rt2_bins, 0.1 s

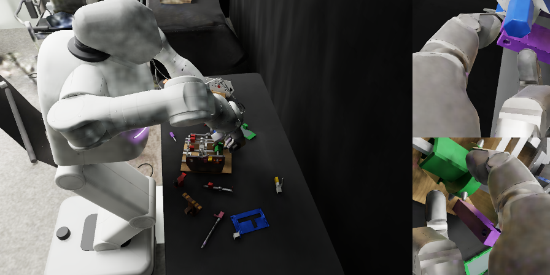R 418 1 114, -48 10 -87, -85 16 49, 31, tips -47 -75 198, -44 -113 198, -24 -78 97, -5 -82 91, 16 -87 80. L 433 151 96, -5 -100 4, 44 -6 -89, 25, tips -45 77 196, -43 110 195, -25 77 99, -5 79 94, 14 83 85. Camera 259 -829 1058, 8 68 -73, 99 -12 0

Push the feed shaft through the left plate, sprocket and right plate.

0 128 128 128 128 128 128 163 128 128 128 128 128 128 128 128 128 128 128 128 128 128 128 128 128 128 131 123 116 255 129 131 126 128 126 127 128 128 128 128 128 128 128 128 128
